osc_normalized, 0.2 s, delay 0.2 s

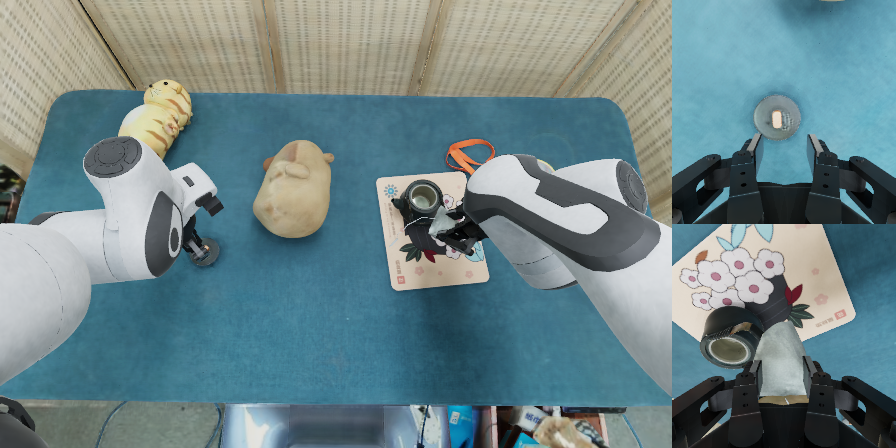R 538 -162 141, 16 44 -89, -94 34 0, 34. L 470 316 95, 0 0 -100, -67 -74 0, 40. Camera 224 26 879, 37 2 -93, 10 -100 1

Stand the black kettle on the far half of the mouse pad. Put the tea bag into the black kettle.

[0.022, 0.020, 0.001, 0.000, 0.000, 0.000, 1.00, 0.003, 0.031, -0.014, 0.001, 0.001, 0.017, 0.05]
